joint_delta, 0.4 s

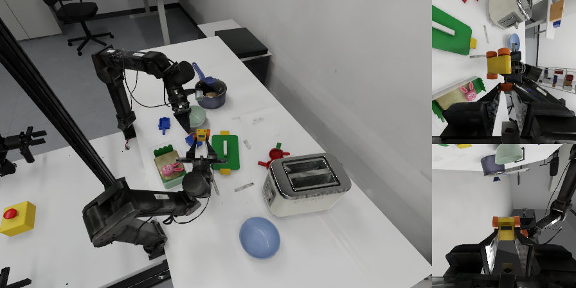R joints 13 74 21 73 -55 -156, 263 -99 220, 34 92 20, -94 32 14, 29. L joints -47 95 103 -57 29 -51, 228 -64 252, 2 -75 -67, -12 -66 74, 24. Camera 123 -568 798, 24 58 -78, 92 -39 0

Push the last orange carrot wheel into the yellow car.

R500500499500500500471 L511528526495500505476
